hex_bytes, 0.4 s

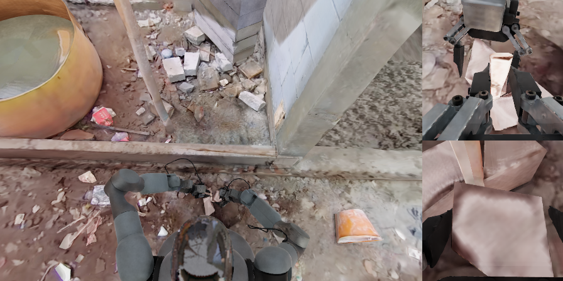R 52 1537 315, -62 76 19, 30 0 95, 88. L 14 1419 298, 76 65 -9, -12 0 -99, 17. Camera 1577, 1 90 43, 100 -1 0

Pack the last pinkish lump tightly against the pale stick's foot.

7FE8057FE80080080008A800800800800800800826
